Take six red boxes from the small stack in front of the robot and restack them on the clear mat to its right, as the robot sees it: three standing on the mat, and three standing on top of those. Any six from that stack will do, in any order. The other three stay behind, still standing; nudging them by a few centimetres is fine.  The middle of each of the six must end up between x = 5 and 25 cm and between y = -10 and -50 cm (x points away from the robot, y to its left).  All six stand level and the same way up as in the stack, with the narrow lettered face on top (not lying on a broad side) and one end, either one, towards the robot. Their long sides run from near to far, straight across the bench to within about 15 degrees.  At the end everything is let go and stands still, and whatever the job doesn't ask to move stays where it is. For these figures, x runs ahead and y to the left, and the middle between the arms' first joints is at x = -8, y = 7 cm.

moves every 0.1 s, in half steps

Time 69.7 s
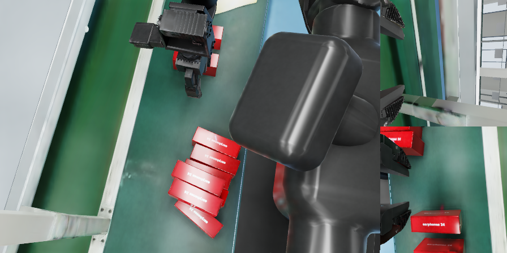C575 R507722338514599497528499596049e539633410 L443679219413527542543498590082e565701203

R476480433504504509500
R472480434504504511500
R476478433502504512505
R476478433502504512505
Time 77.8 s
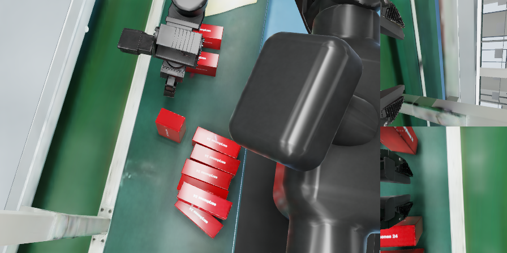C575 R488735343489599502524501597021e534633408 L443679219413527542543498590082e565701203

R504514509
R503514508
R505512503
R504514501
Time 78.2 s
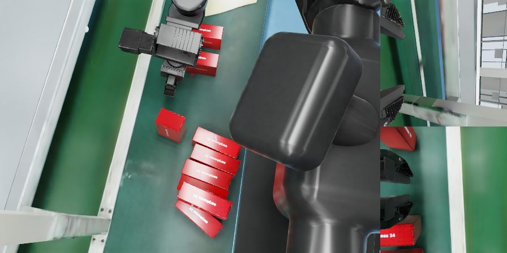C575 R488737344489599502524501597021e534634408 L443679219413527542543498590082e565701203

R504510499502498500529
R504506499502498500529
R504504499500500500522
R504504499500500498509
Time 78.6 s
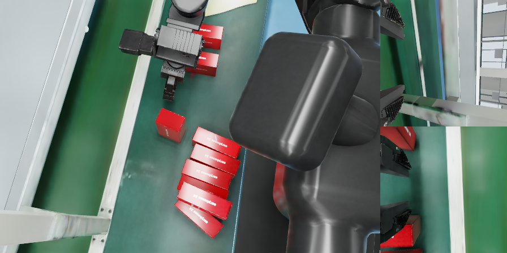C575 R488738344489599503523500597048e534634408 L443679219413527542543498590082e565701203

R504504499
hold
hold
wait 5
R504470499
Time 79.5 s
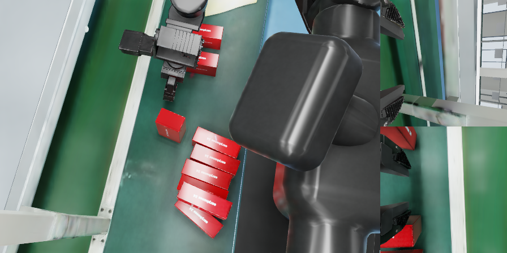C575 R489738344491600503523500597049e534634408 L443679219413527542543498590082e565701203

R508442499
R502426498498502500500
R502424498497506496500
R499424492497508494506
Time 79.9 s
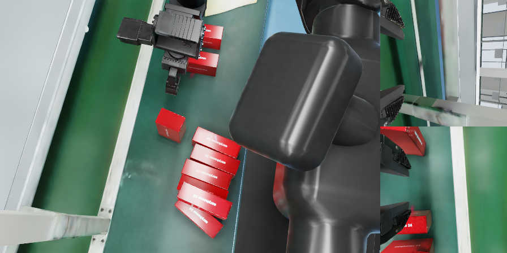C575 R492724344495600501527500596049e537629409 L443679219413527542543498590082e565701203

R496426487497508494506
R492438469497508492507
R487448453497508492500
R483468442497506494505
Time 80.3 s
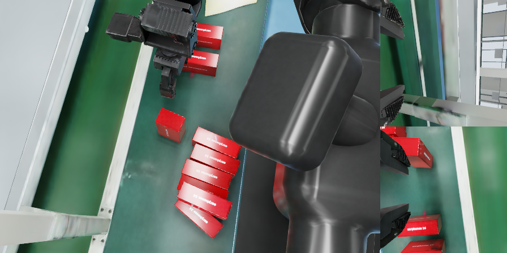C575 R491713336502600499532501595056e533626407 L443679219413527542543498590082e565701203

R481484438499508494500
R485494438499508492505
R486498446497506492500
R491500453495506495500
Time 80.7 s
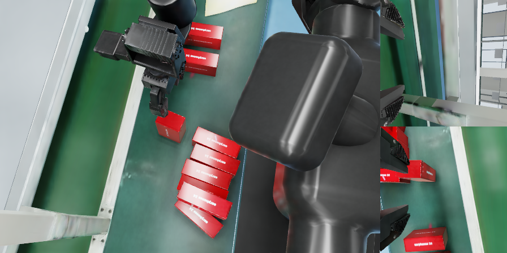C575 R489712326507600498536499593060e523630402 L443679219413527542543498590082e565701203

R491498461497504496500
R492498469497502496500
R493500473
R494498481500504498500
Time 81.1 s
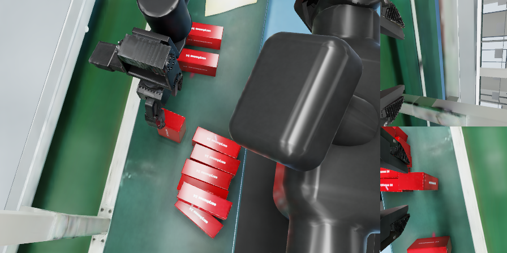C575 R488712319510599496538500592061e518636399 L443679219413527542543498590082e565701203

R495498485
R496498487
R496498489500502498500
R496498491
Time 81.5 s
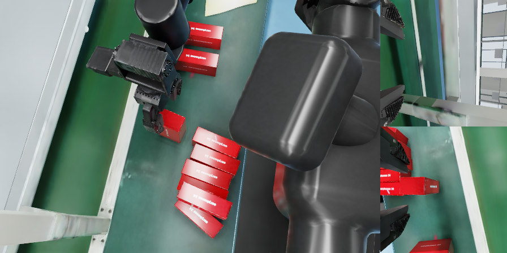C575 R487712316511599496539500592061e516639397 L443679219413527542543498590082e565701203

R496500491
R496498491
R497498494
hold
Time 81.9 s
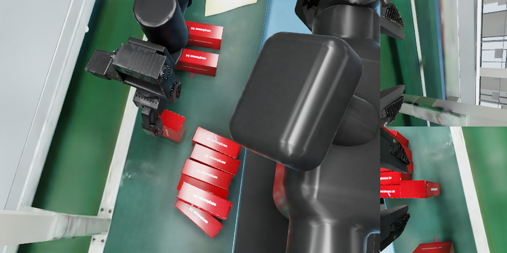C575 R487712314511599495540500592061e515640396 L443679219413527542543498590082e565701203

hold
hold
R498516500
R498532502500502502500
R502540502
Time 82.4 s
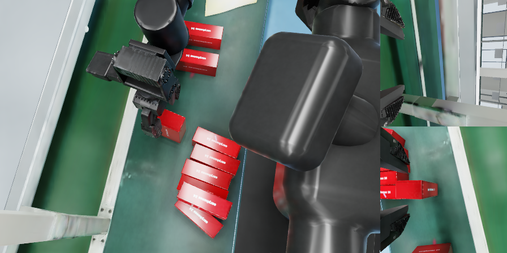C575 R486716315510599495541500591061e515641395 L443679219413527542543498590082e565701203

R502540502500500502500
R500540502
R502536502
R502526502
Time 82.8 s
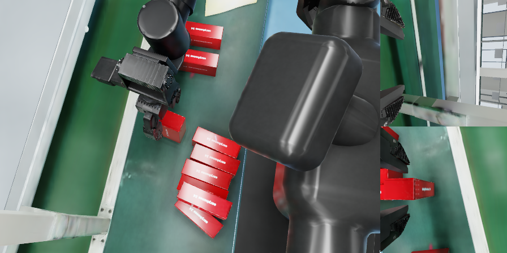C575 R486723315509599495541500591061e515644395 L443679219413527542543498590082e565701203

R502512500500500500460
R502504500500500500460
R500502500500500500466
R502502500500500500481
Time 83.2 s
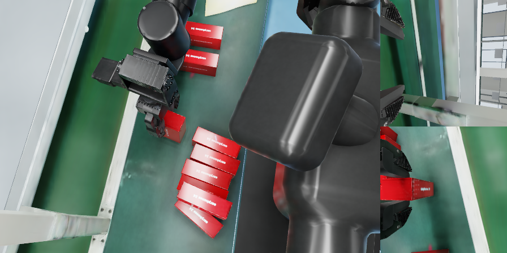C575 R486724315509599495541500591040e515644395 L443679219413527542543498590082e565701203

R502502498500500500481
R502502500500500500481
R502492500
R502484500
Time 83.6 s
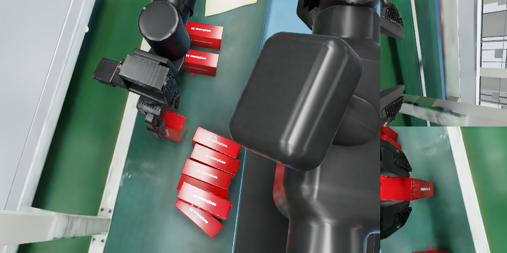C575 R487723315510599495541500591040e515644395 L443679219413527542543498590082e565701203

R500474500
R494468501
R494478501
R496490501
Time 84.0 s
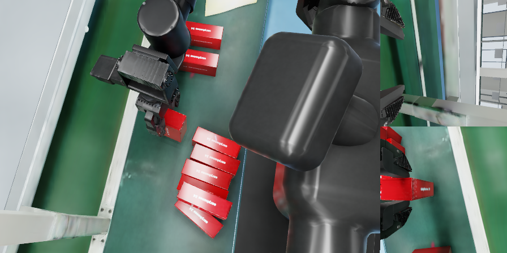C575 R487720315509599495541500591040e515642395 L443679219413527542543498590082e565701203

R498496500
R498496500
R496496501
R496496503
R498496500
hold
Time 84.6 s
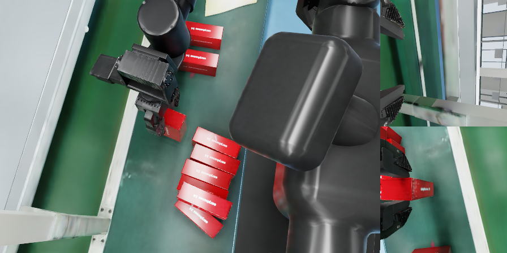C575 R486719315509599495541500591040e515642395 L443679219413527542543498590082e565701203

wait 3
R504502524504494513490
R509504547509490527490
R518504556512488530490
R520504551510488531490
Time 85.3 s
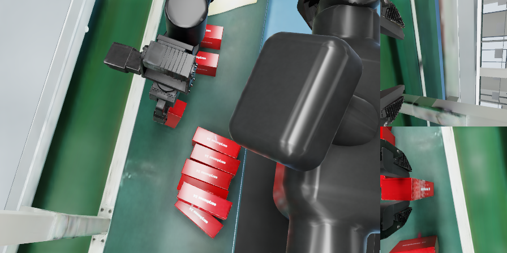C575 R486719323492600501536502593040e522640401 L443679219413527542543498590082e565701203

R521504551510488531490e557474536
R522506553510488531490e563476535
R522506555512486530490
R526508554511488528490
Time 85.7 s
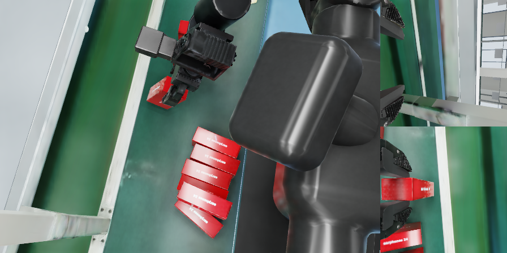C575 R488719336463593508526502597040e538638409 L443679219413527542543498590082e565701203

R528508552511488528490
R528512552509488527490
R523522528504494511490
R518530507
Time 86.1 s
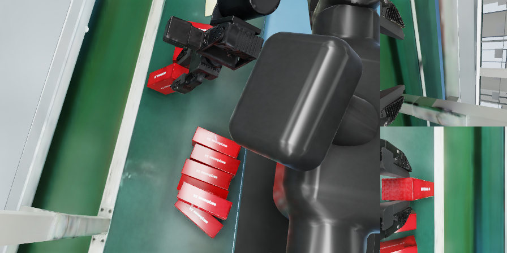C575 R491721344449586510520500598040e555640413 L443679219413527542543498590082e565701203

R515522495
R526518495
R533516494
R535518494
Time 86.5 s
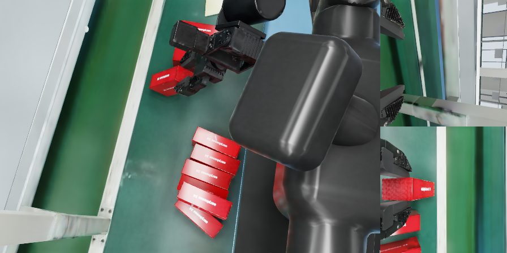C575 R494723343448585510520500598040e555642413 L443679219413527542543498590082e565701203

R539522493
R539524493
R539528493
R537528493
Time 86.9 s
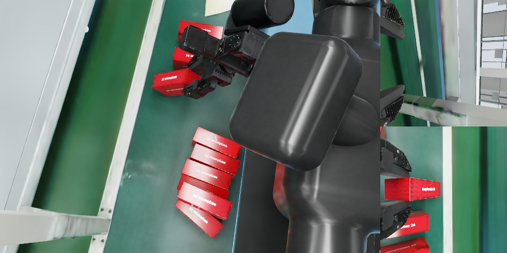C575 R499726342448585510520500598040e556644413 L443679219413527542543498590082e565701203

R537530493
R533530494
R534532496
R530534497
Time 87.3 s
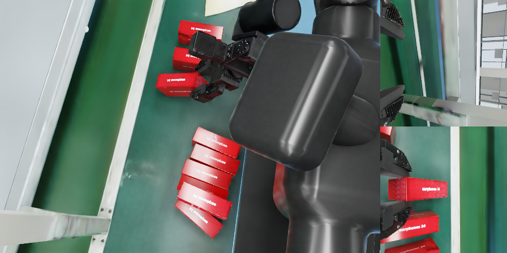C575 R503730341448585510520500598040e557646413 L443679219413527542543498590082e565701203

R528534497
R526534497
R524532498
R520528498
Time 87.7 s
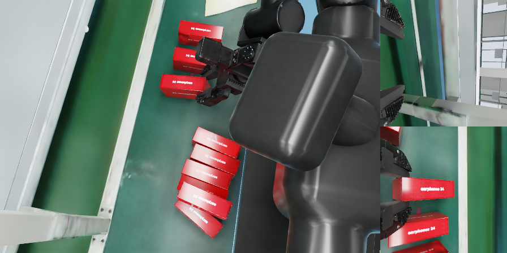C575 R507735340449585510520500598040e556649412 L443679219413527542543498590082e565701203

R516524499
R512516500
R510516500
R510516500
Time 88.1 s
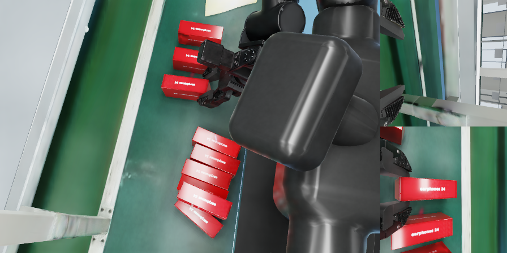C575 R508737340449585510520500598040e555650412 L443679219413527542543498590082e565701203

R512518500
R512518500
R510518500
R508514501
